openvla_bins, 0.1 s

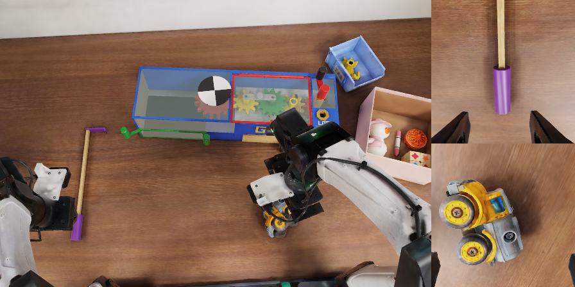R 155 116 793, -11 48 87, -37 -83 42, 99. L -339 164 797, 2 27 96, 100 -3 -1, 45. Camera 885, -1 -37 -93

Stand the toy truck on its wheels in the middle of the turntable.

127 127 129 128 137 139 255 128 128 128 128 128 128 118
